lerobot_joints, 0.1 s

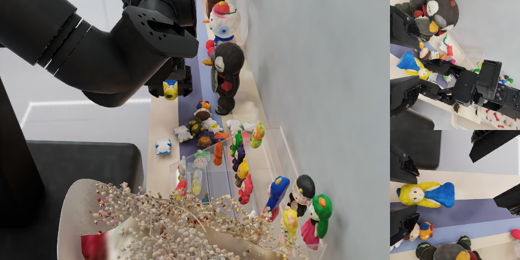R joints -54 -4 90 -95 -44 64 5, 247 190 85, -3 44 -90, 100 7 0, 37. L joints 8 100 -67 -115 40 -38 3, 223 274 186, 51 -65 -56, -79 -62 0, 48. Camera 336 -638 681, -2 75 -66, 100 3 0
{"right_j1.pos": -54.0, "right_j2.pos": -4.2, "right_j3.pos": 90.4, "right_j4.pos": -95.5, "right_j5.pos": -43.7, "right_j6.pos": 64.0, "right_j7.pos": 5.0, "right_grip.pos": 45, "left_j1.pos": 7.7, "left_j2.pos": 99.8, "left_j3.pos": -66.7, "left_j4.pos": -114.7, "left_j5.pos": 40.4, "left_j6.pos": -38.5, "left_j7.pos": 3.0, "left_grip.pos": 59}

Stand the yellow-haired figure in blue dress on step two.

{"right_j1.pos": -52.0, "right_j2.pos": -4.3, "right_j3.pos": 88.7, "right_j4.pos": -96.1, "right_j5.pos": -39.4, "right_j6.pos": 65.6, "right_j7.pos": 7.5, "right_grip.pos": 36, "left_j1.pos": 7.7, "left_j2.pos": 99.8, "left_j3.pos": -66.7, "left_j4.pos": -114.7, "left_j5.pos": 40.4, "left_j6.pos": -38.5, "left_j7.pos": 3.0, "left_grip.pos": 60}
